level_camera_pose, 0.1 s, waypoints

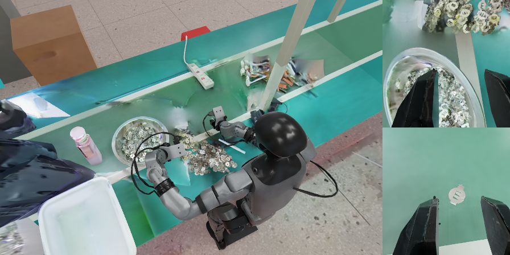R 120 1010 701, -27 62 74, 94 -1 34, 33. L -90 872 453, 23 76 61, 26 55 -79, 36. Camera 1050, 0 84 54, 100 0 0
R530752425473562574594499534033 L477718363523576561526555421036

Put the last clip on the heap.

R529759429474563573594499534032 L477718363523576561526556421036
